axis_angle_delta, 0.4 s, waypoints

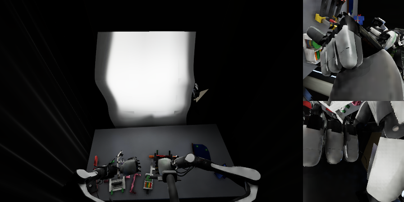R 280 -41 159, -30 3 -95, -12 -99 1, 11, tips 32 93 73, 33 56 77, 25 75 10, 40 75 -2, 55 74 -17. L 361 181 119, 3 -25 -97, -1 -97 25, 24, tips 35 -99 69, 35 -48 71, 16 -73 11, 31 -72 -4, 44 -72 -18. Camera -56 55 1193, 70 -2 -71, -4 -100 -2

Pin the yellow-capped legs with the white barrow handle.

right position: -4.4 -2.4 -1.2; rotation: 0.89 0.40 0.22 1.1; gripper: 0.0; thumb: 0.0 0.0 0.0; index: 0.0 0.0 0.0
left position: 0.2 -1.2 -0.3; rotation: 0.23 0.56 -0.80 1.8; gripper: 3.1; thumb: 0.0 0.0 0.0; index: 0.0 0.0 0.0
